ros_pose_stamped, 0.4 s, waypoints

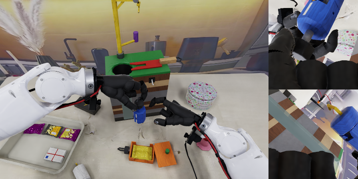R 407 -69 185, -17 98 -12, -99 -17 0, 53, tips -46 -112 209, -29 -170 210, -30 -119 117, -5 -123 123, 0 -119 94. L 398 -15 266, -47 -66 -58, 82 -58 -1, 25, tips -4 122 219, 1 151 207, -11 112 130, -3 124 111, 16 121 105. Camera 71 -10 673, 69 2 -72, -2 -100 -4
right_pose: {position: {x: 0.4070, y: -0.0685, z: 0.1846}, orientation: {x: -0.572, y: 0.483, z: 0.507, w: 0.427}}
right_gripper: {position: 0.0532}
right_thumb: {thumb_x: -0.0457, thumb_y: -0.1120, thumb_z: 0.2086}
right_index: {index_x: -0.0294, index_y: -0.1697, index_z: 0.2098}
right_middle: {middle_x: -0.0296, middle_y: -0.1190, middle_z: 0.1166}
right_ring: {ring_x: -0.0050, ring_y: -0.1230, ring_z: 0.1227}
right_little: {little_x: 0.0003, little_y: -0.1187, little_z: 0.0941}
left_pose: {position: {x: 0.3976, y: -0.0155, z: 0.2658}, orientation: {x: 0.789, y: 0.411, z: -0.407, w: 0.207}}
left_gripper: {position: 0.0245}
left_thumb: {thumb_x: -0.0040, thumb_y: 0.1221, thumb_z: 0.2192}
left_index: {index_x: 0.0006, index_y: 0.1508, index_z: 0.2066}
left_middle: {middle_x: -0.0109, middle_y: 0.1125, middle_z: 0.1302}
left_ring: {ring_x: -0.0032, ring_y: 0.1236, ring_z: 0.1108}
left_little: {little_x: 0.0164, little_y: 0.1212, little_z: 0.1052}

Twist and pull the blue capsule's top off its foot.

right_pose: {position: {x: 0.3986, y: -0.0135, z: 0.1789}, orientation: {x: -0.586, y: 0.470, z: 0.506, w: 0.425}}
right_gripper: {position: 0.0554}
right_thumb: {thumb_x: -0.0454, thumb_y: -0.1122, thumb_z: 0.2086}
right_index: {index_x: -0.0292, index_y: -0.1694, index_z: 0.2097}
right_little: {little_x: 0.0002, little_y: -0.1188, little_z: 0.0940}
left_pose: {position: {x: 0.3972, y: -0.0155, z: 0.2649}, orientation: {x: 0.788, y: 0.412, z: -0.407, w: 0.207}}
left_gripper: {position: 0.0000}
left_thumb: {thumb_x: -0.0041, thumb_y: 0.1221, thumb_z: 0.2192}
left_index: {index_x: 0.0005, index_y: 0.1509, index_z: 0.2067}
